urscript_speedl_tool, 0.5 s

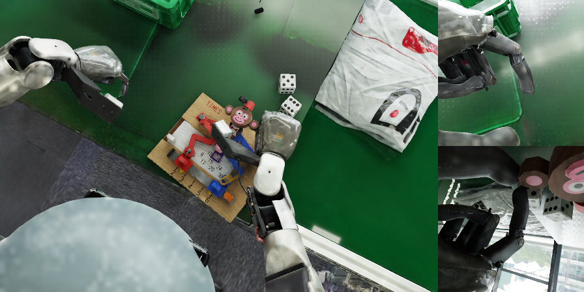R 102 1076 357, 4 89 46, 31 -45 84, 4, tips 88 108 102, 39 125 127, 15 103 70, -4 109 76, -20 104 68. L -245 993 397, 4 95 -30, -79 -16 -59, 34, tips 95 -104 97, 41 -147 134, 15 -102 70, -3 -112 70, -17 -107 70. Camera 1157, 0 96 27, 100 0 0

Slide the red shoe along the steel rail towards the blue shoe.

speedl(in_tool([-0.006, -0.004, -0.071, 0.05, 0.07, 0.05]), a=5) # right
rq_move(193) # right
set_thumb([0.004, -0.008, 0.002]) # right
set_index([0.000, 0.017, 0.008]) # right
set_middle([0.000, 0.000, 0.000]) # right
set_ring([0.000, 0.000, 0.000]) # right
set_little([0.000, 0.000, 0.000]) # right
speedl(in_tool([0.106, -0.044, 0.085, 0.18, 0.28, -0.12]), a=5) # left
rq_move(189) # left
set_thumb([-0.004, -0.009, -0.001]) # left
set_index([-0.001, 0.013, -0.003]) # left
set_middle([0.000, 0.000, 0.000]) # left
set_ring([0.000, 0.000, 0.000]) # left
set_little([0.000, 0.000, 0.000]) # left
